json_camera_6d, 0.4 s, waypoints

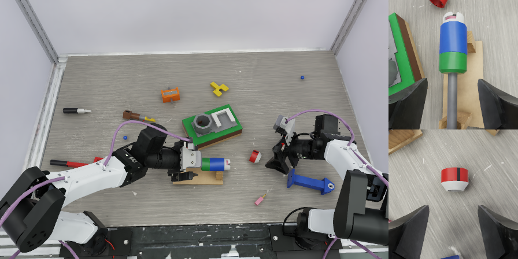R 246 84 985, -75 1 66, 47 -69 55, 62. L 4 100 933, 87 12 47, -1 97 -22, 64. Camera 959, -1 -51 -86
{"right": {"position": [0.246, 0.084, 0.985], "rotation": [-0.464, -0.724, -0.509, 0.474, -0.689, 0.548], "gripper": 0.062}, "left": {"position": [0.004, 0.100, 0.933], "rotation": [0.486, -0.192, -0.853, -0.008, 0.974, -0.225], "gripper": 0.064}}

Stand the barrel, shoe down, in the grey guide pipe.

{"right": {"position": [0.230, 0.080, 0.996], "rotation": [-0.430, -0.706, -0.562, 0.456, -0.708, 0.540], "gripper": 0.063}, "left": {"position": [0.004, 0.100, 0.933], "rotation": [0.485, -0.191, -0.853, -0.009, 0.975, -0.224], "gripper": 0.064}}
